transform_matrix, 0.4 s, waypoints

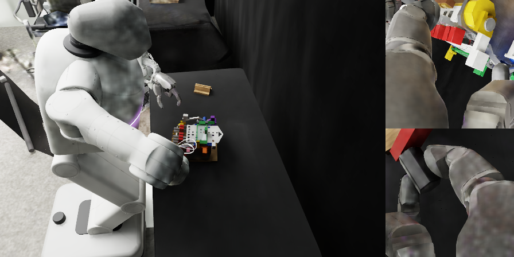R 265 -91 53, 38 82 -43, 86 -14 50, 15, tips -42 -83 194, -41 -106 195, -24 -78 97, -5 -82 91, 16 -87 80. L 269 208 131, 9 -64 -77, 98 -6 17, 67, tips -54 57 200, -52 136 200, -25 77 99, -5 79 94, 14 83 85. Camera 259 -829 1058, 8 68 -73, 99 -12 0
right matrix: -0.347 0.856 0.382 0.265 0.562 -0.136 0.816 -0.091 0.750 0.498 -0.434 0.053; gripper: 0.015; thumb: -0.042 -0.083 0.194; index: -0.041 -0.106 0.195; middle: -0.024 -0.078 0.097; ring: -0.005 -0.082 0.091; little: 0.016 -0.087 0.080
left matrix: 0.152 0.984 0.092 0.269 0.770 -0.059 -0.635 0.208 -0.619 0.167 -0.767 0.131; gripper: 0.067; thumb: -0.054 0.057 0.200; index: -0.052 0.136 0.200; middle: -0.025 0.077 0.099; ring: -0.005 0.079 0.094; little: 0.014 0.083 0.085

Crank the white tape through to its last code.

right matrix: -0.350 0.857 0.377 0.284 0.552 -0.136 0.823 -0.094 0.757 0.496 -0.425 0.045; gripper: 0.000
left matrix: 0.158 0.983 0.091 0.269 0.763 -0.063 -0.644 0.208 -0.627 0.171 -0.760 0.131; gripper: 0.069; index: -0.052 0.135 0.200
